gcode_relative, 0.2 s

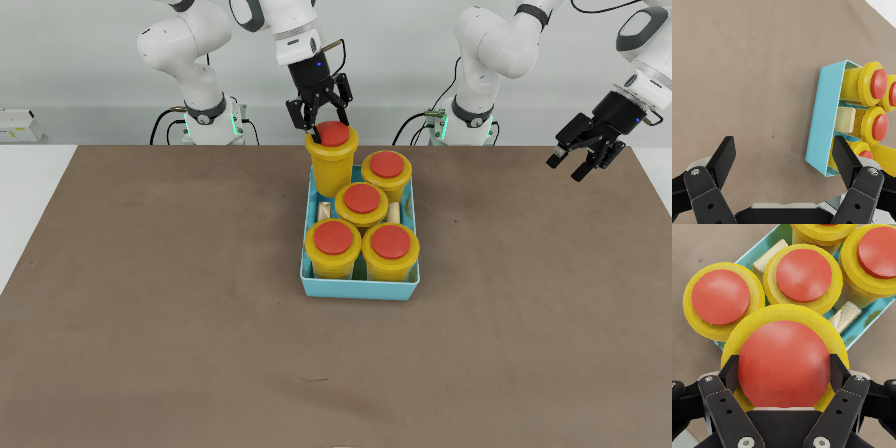R 382 -23 243, 34 32 -88, 68 -73 -1, 76. L 494 427 245, 32 -50 -81, 12 -82 56, 88. Camera 1077 -23 868, -59 1 -81, 0 100 1

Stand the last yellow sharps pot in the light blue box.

T1 G91 G1 X0.0 Y0.1 Z-22.3 A0.0 B0.0 C0.0 S35.5
